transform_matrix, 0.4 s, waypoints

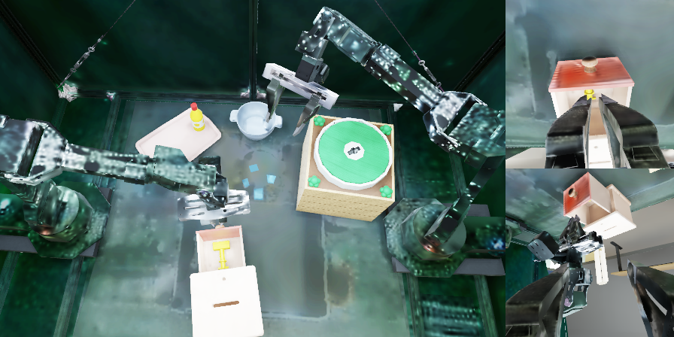R 147 -75 317, -57 31 -76, -49 -87 1, 59. L -20 61 142, -7 -2 -100, 17 -99 1, 8. Camera -232 -27 927, 41 2 -91, 5 -100 1
right matrix: 0.663 -0.490 -0.566 0.147 -0.381 -0.872 0.308 -0.075 -0.645 0.011 -0.764 0.317; gripper: 0.059
left matrix: 0.983 0.170 -0.066 -0.020 0.169 -0.985 -0.018 0.061 -0.068 0.006 -0.998 0.142; gripper: 0.008

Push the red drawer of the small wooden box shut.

right matrix: 0.664 -0.489 -0.566 0.147 -0.380 -0.872 0.308 -0.075 -0.645 0.011 -0.764 0.317; gripper: 0.060
left matrix: 0.978 0.176 -0.107 0.018 0.176 -0.984 -0.017 0.070 -0.109 -0.002 -0.994 0.087
